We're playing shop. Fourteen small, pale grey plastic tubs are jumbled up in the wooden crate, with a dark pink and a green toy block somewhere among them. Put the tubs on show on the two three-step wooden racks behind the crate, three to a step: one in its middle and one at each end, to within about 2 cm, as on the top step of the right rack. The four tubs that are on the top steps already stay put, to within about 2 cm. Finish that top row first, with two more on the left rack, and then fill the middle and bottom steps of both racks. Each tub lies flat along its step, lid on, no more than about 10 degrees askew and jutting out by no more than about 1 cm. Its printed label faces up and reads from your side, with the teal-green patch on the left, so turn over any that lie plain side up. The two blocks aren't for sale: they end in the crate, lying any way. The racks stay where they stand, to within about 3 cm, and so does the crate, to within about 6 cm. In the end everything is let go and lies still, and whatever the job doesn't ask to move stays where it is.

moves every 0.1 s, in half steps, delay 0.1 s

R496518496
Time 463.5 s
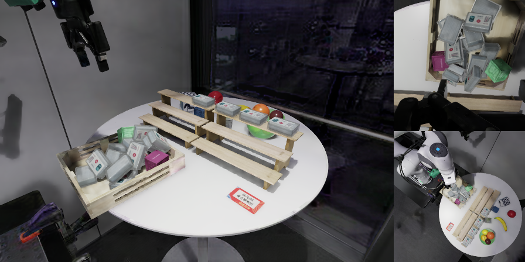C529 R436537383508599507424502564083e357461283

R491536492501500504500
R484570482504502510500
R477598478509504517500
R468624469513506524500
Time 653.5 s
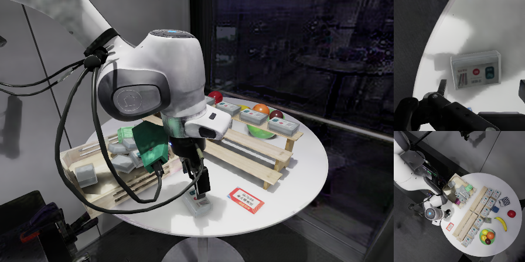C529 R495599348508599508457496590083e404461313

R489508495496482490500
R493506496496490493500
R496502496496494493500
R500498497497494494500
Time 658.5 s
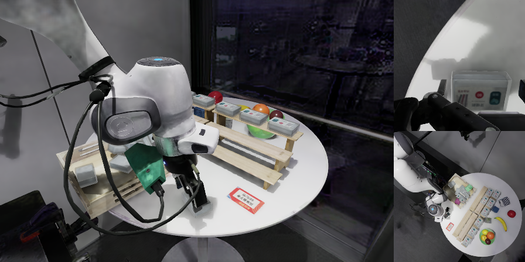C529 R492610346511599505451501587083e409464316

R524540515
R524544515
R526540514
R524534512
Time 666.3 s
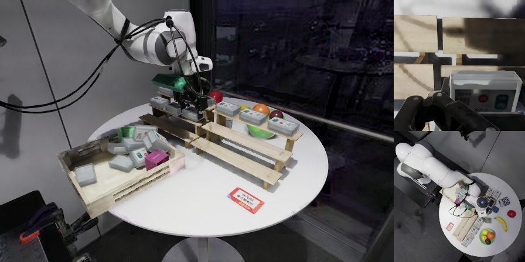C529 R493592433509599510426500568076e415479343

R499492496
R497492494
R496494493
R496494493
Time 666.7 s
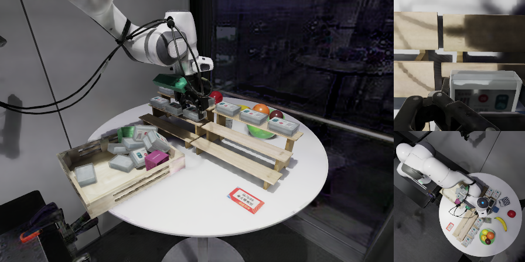C529 R494592433509599510426500568076e416480344

R494494494
R494494494
R494494494
R494496494
R494498494
R493500493
R494502494
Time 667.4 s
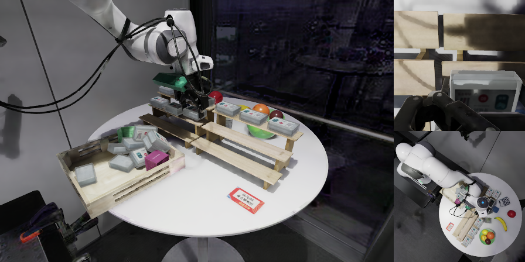C529 R494591433510599510426500568076e415480344

R496502496
hold
hold
hold
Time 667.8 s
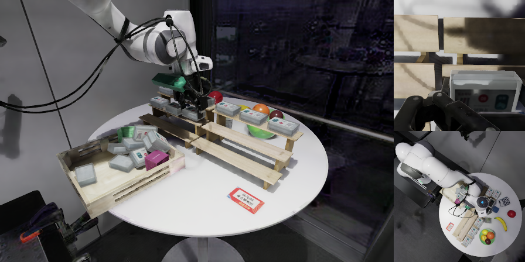C529 R493592432509599510426500568076e415479343

hold
hold
R501500501500500500514
R501500501500500500508
R501500501500500500508
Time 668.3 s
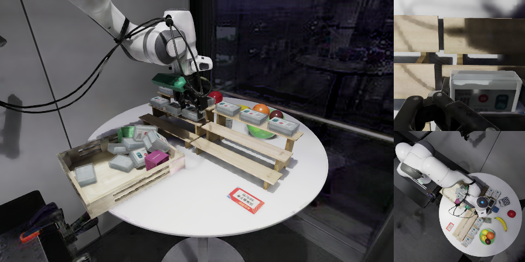C529 R493592432509599509426500568079e415479343

hold
hold
hold
hold
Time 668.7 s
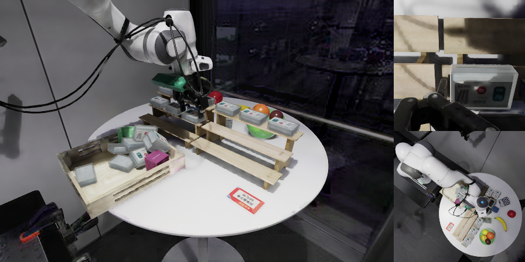C529 R493592432509599510426500568083e415479343

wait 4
R497480497
R493462493
R480440483
R468424475
R437430453499496501500
R407442432499492501500
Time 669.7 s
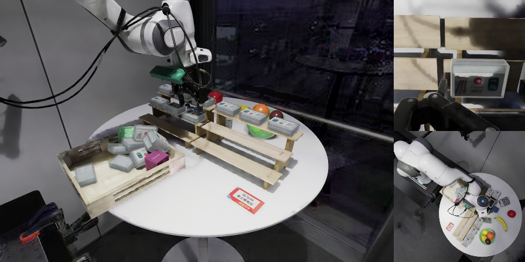C529 R491582431510599510426501567083e411474339

R372464405497480503500
R348480387494468503500
R344492380492444503500
R346498383494424503500
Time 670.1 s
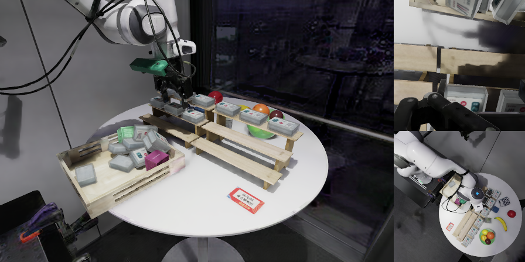C529 R474578418507600506418502558083e401465329

R365500398494404503500
R381500413494392506500
R398500430497382509500
R408498442497376511500
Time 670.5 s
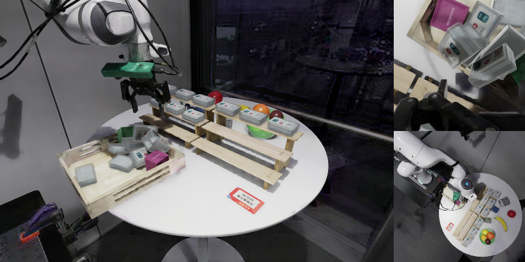C529 R458578405503600502401502517083e391459319

R414498448497372514500
R418496452497370517500
R421496455500370520500
R423496456503370520500
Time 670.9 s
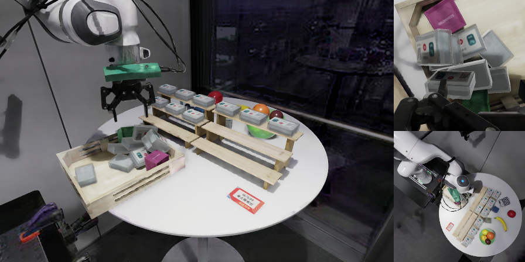C529 R446579397496600498412495453083e386457313

R426496456506370523500
R424498455509370522500
R421500452512370525500
R418502452515372528500
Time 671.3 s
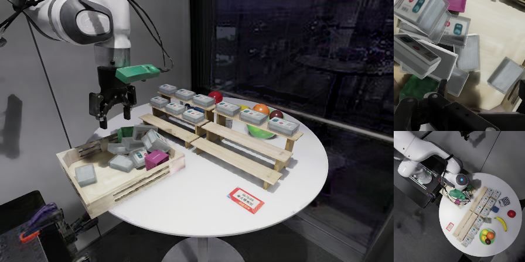C529 R435580389488599491469487406083e383457309

R417506451516378529500
R417508451517386528500
R427512458517406525500
R436516466516424521500
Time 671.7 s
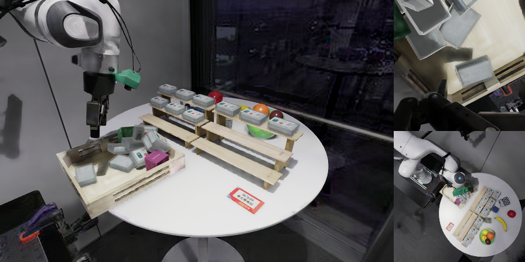C529 R426582383482597486523491403083e381456306

R449520476513452515500
R460524484510472510500
R473516493510486507500
R484508502510494504500
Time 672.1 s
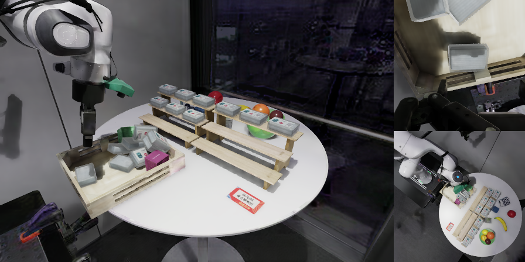C529 R419586377478596483548495412083e380456304

R492500509511496503500
R495496511511498503500
R496496513511498503500
R496496513510498501500
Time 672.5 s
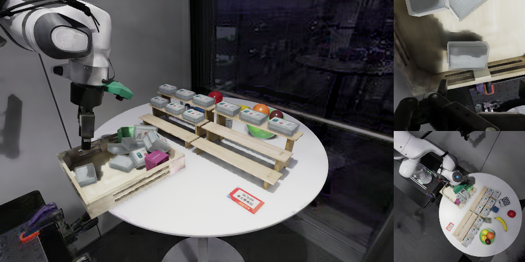C529 R418586377478596483548496413083e380456304

R497496509508500500500
R497498503
hold
hold
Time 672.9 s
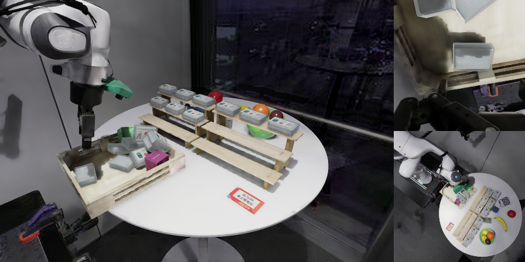C529 R418586378478597487549499413083e379456303

hold
hold
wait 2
R497522500
R494544497
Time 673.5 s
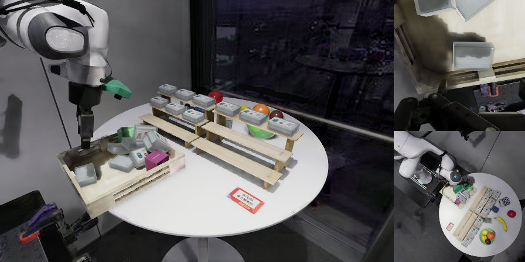C529 R418586378478597488549500413083e379456302

R489576495
R483604492
R483610492
R484608493494498503500
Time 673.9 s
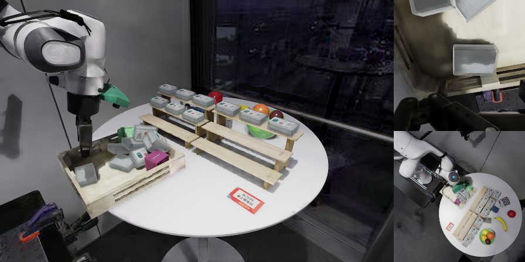C529 R415595376479597490548501412083e380456305

R490584499494498503500
R494564503494498503500
R497542506
R497530506
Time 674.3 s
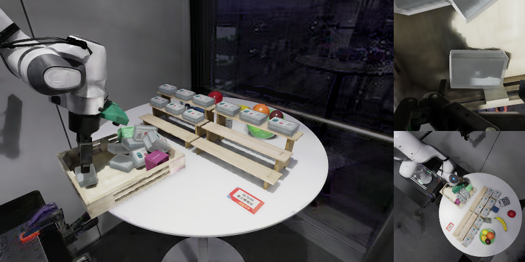C529 R414604375478597489548501412083e384457311

R499522507
R499520507
R497520506
R497522506
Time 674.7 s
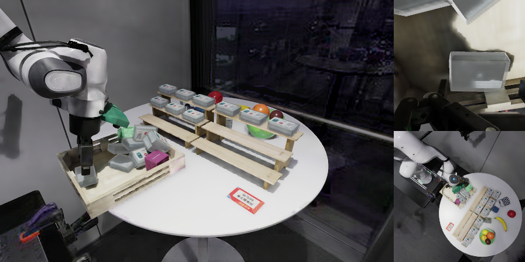C529 R414606375478597489548501412083e384457313

R497524506
R497524503
R497524503
R497524503
R497522503
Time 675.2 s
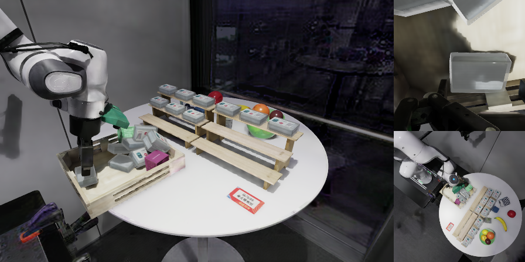C529 R414606375478597489548501412083e385457314

R496522504
R496522504
R496522504
R497524503
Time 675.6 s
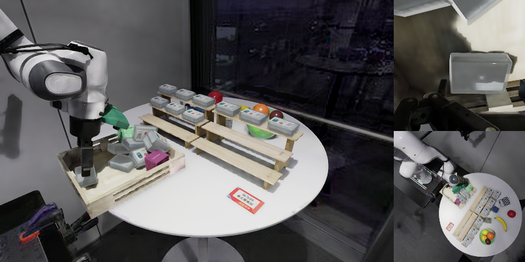C529 R414607375478597489548501412083e385457314

R497524503
R497524503
R497524503
R496524504
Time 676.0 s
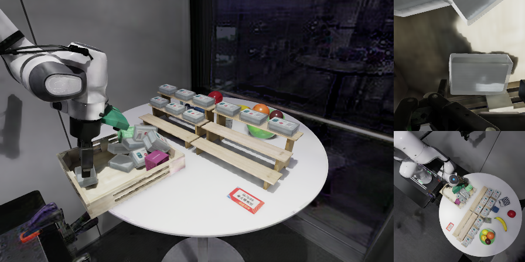C529 R414608375478597489548501412083e385458315

R496524504
R494528503
R493530502
R492536500
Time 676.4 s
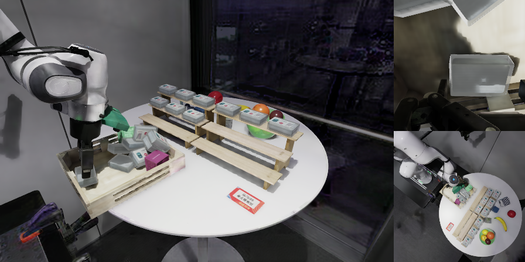C529 R413609375478597489548501412083e385458315

R492540500
R493536502
R494530503
R496524504
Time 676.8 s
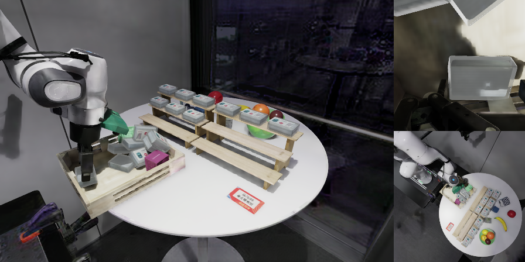C529 R413611374478597489548501412083e386458317

R496520504
R497516506
R499512507
R500506508
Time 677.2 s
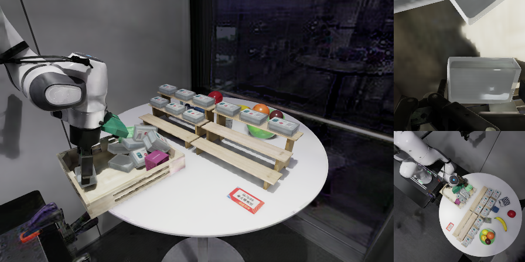C529 R412613374478597487548500413083e387459319

R503500508
R503498506
R501496501
R500496497
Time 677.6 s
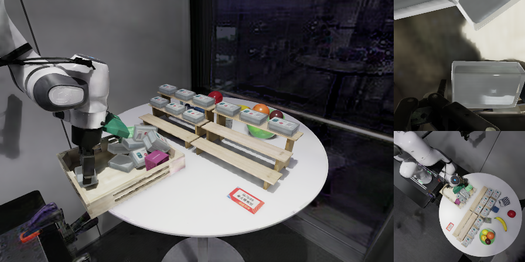C529 R412614375478597487549500413083e388459321

R499496496
R499496496
R499496496
R499496496
R499496496
R499496496
R499496496
R499496496500500500460
R500496497500500500460
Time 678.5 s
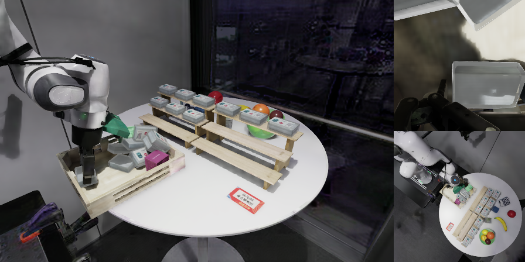C529 R412614375478597487549500413083e388459321

R500496497500500500460
R500496497500500500460
R500496497500500500460
R500496497500500500460
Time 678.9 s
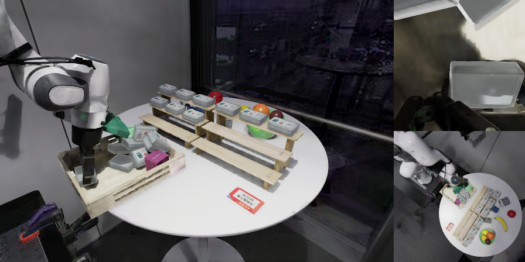C529 R412614375477597487549500413076e388459321

R500496497
R500496497
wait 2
R506484503
R511472508
R522448518
R532426528
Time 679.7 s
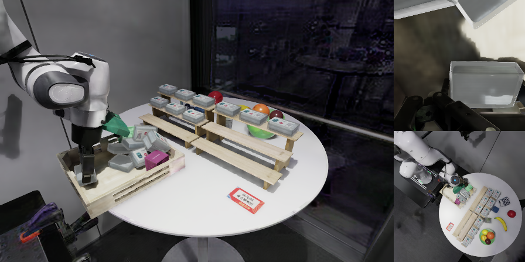C529 R412612375476596487548500412076e387459319

R534394528
R532368522
R526356514500502494490
R520352508498502493490
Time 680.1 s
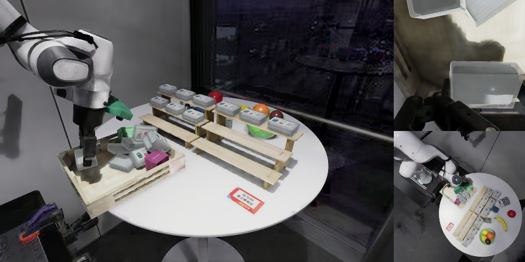C529 R415598379474596487550502413076e383457311

R518370504498502493490
R518390504497502492490
R520424505497502492490
R521448507497502492490
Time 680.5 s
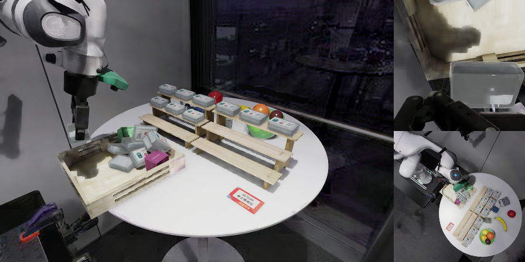C529 R415576379475596489550503413076e377456297

R521476507496504493490
R521492507494504494490e518500504
R521500507494504494490e521498510
R520502508494502494490
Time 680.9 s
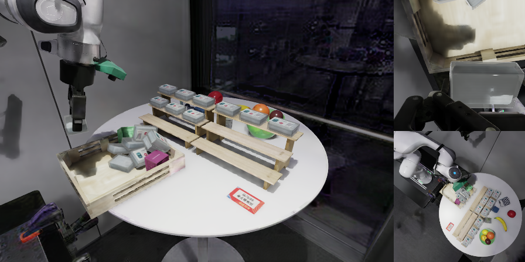C529 R415573379475596489550503413076e375456294

R516502512496502493490
R513502512496502493490
R512504514496502493490
R509506511
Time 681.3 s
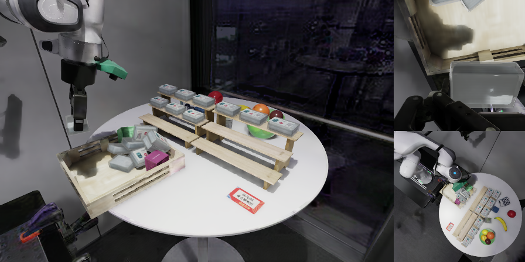C529 R416572379476596488549501413076e376456294

R509508508
R507510507
R507510504
R506508506
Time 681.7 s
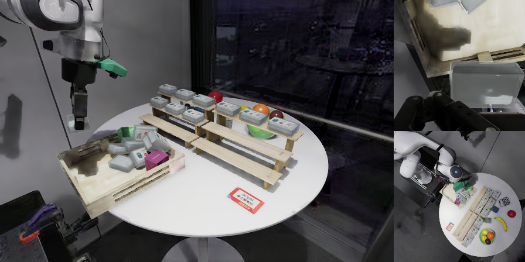C529 R417572380478597487548499413076e377456295

R504504504
hold
hold
hold
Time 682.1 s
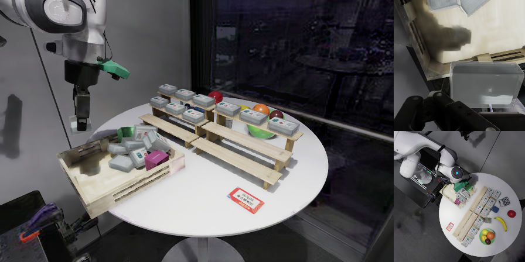C529 R417573380478597486548499412076e378456296

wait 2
R497498497
R497498497
R497498497
R497498497
R497498497
R514504491501504499490
R529510487500510497490
R560518472498530493490
R586526460494548489490
R607532450493570485490
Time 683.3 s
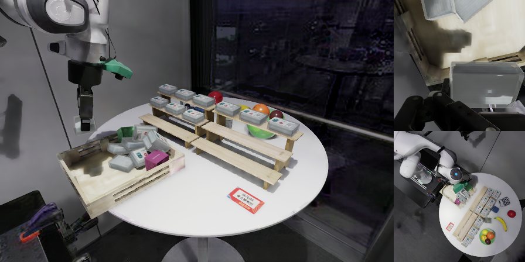C529 R424574379480597489540498408076e378456296

R615536447493584482490
R615536450491596480490
R609536453493604482490
R605534457494608483490
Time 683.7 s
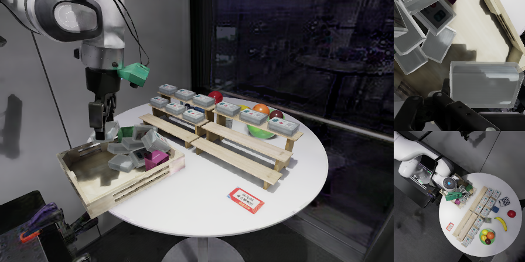C529 R441576372486599495495494400076e378456297

R602534457497612483490
R600534457498614484490
R598534456500614486490
R597534457503614489490
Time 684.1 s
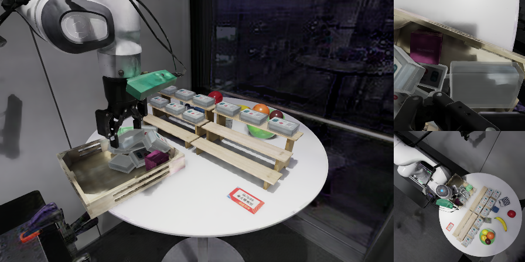C529 R454579367493600501448497415076e379456298

R597536457504614490490
R594538457507612493490
R590542459508610494490
R584546462513604496490
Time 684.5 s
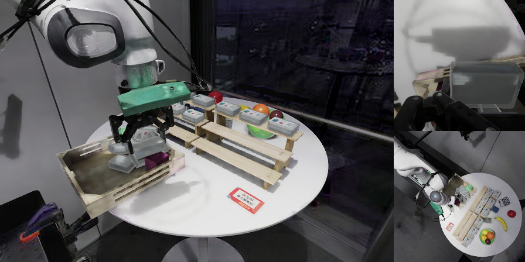C529 R469581362502600506410504456076e382456301

R580548466514600497490
R572554469517594500490
R569556472517590503490
R565560473517582503490
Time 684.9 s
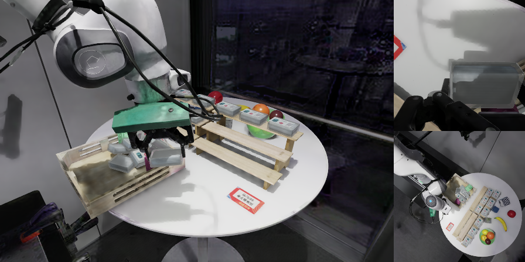C529 R482586356510599511401509509076e388457305

R562564473517578503490
R559566476516570504490
R555570478516566504490
R551570479514558505490
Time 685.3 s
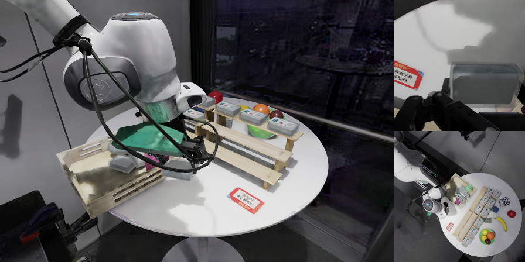C529 R489593353515598515410507543076e395459310

R549572481511554505490
R544572484510546504490
R541570487510542504490
R534568491507534504490
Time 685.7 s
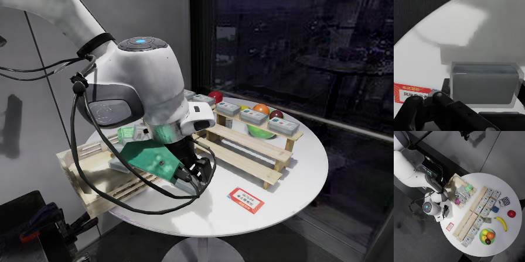C529 R493600351517597518421503561076e401461314

R530566492506526503490
R524562492503516503490
R518558493501510501490
R514550494501506501490
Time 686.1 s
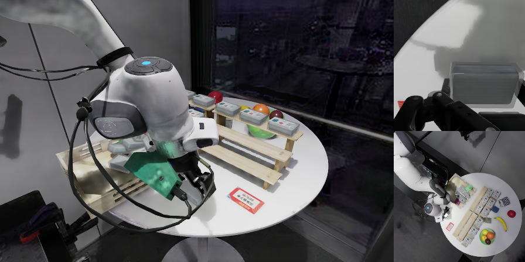C529 R496608351519597518428501570076e408464319

R511544494
R511532494
R510524493
R508518494
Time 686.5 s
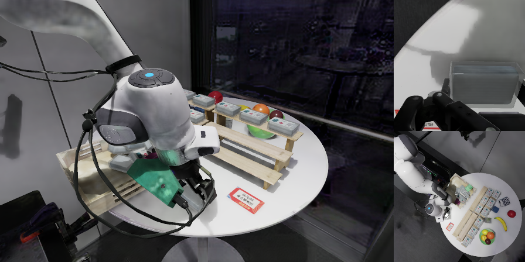C529 R497612351519597518429501570076e411466321

R508516494
R506516494
R506518494
R506516494
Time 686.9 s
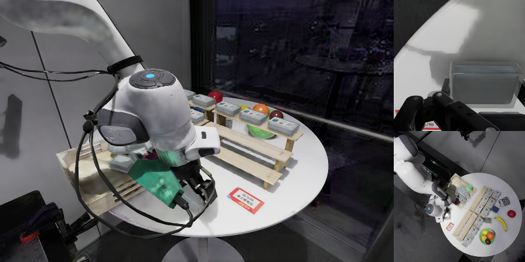C529 R497612351519597518429500570076e412466321

R506514494
R504508499
hold
hold
